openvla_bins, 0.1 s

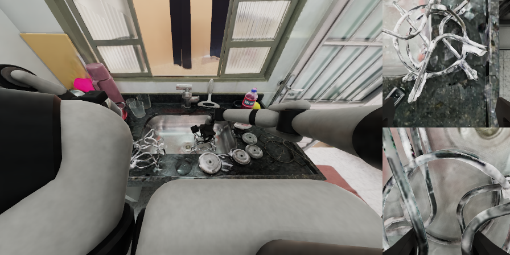R 87 80 719, -17 80 57, -27 -60 75, 42. L -299 2 372, 42 63 65, 0 72 -70, 80. Base. Camera 488, 1 -69 -72

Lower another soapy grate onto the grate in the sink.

128 131 130 127 128 128 0 128 128 128 128 128 128 225 128 128 128
